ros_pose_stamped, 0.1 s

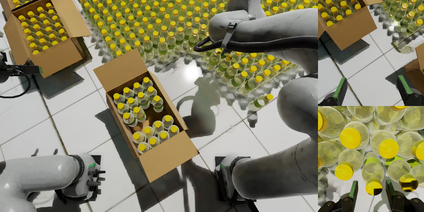R 581 -313 172, 0 0 -100, -67 -74 0, 54. L 349 446 403, 48 1 -88, 1 -100 0, 91. Camera 59 -45 929, 28 4 -96, 1 -100 -4
right_pose: {position: {x: 0.5806, y: -0.3132, z: 0.1723}, orientation: {x: 0.933, y: -0.360, z: 0.001, w: 0.000}}
right_gripper: {position: 0.0542}
left_pose: {position: {x: 0.3487, y: 0.4456, z: 0.4027}, orientation: {x: -0.968, y: -0.005, z: -0.249, w: 0.002}}
left_gripper: {position: 0.0908}

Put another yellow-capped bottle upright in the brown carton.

right_pose: {position: {x: 0.5777, y: -0.3134, z: 0.1632}, orientation: {x: 0.933, y: -0.360, z: 0.001, w: 0.001}}
right_gripper: {position: 0.0545}
